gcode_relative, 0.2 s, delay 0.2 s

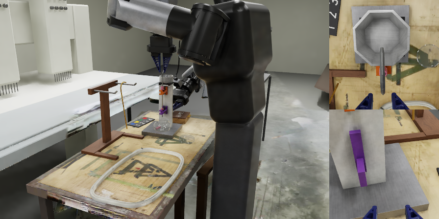R 339 -173 70, -1 95 -31, 100 1 0, 28. L 294 -47 288, 4 -17 -98, -98 -19 0, 20. Camera -344 993 497, 49 -82 -30, -86 -52 0

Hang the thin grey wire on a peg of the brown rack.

T1 G91 G1 X0.0 Y0.0 Z0.0 A0.0 B0.0 C0.0 S7.6
T2 G91 G1 X0.0 Y-1.1 Z-3.3 A0.0 B0.0 C0.0 S20.3
